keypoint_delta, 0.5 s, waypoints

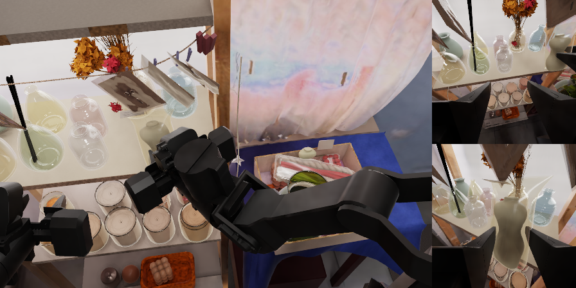R -100 536 362, -56 33 76, 81 2 59, 38. L -264 499 246, 3 51 86, 100 0 -4, 52. Camera 649, -1 82 57, 100 2 0

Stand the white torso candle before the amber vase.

R453547540506448518461446490 L500500500495500500504501500
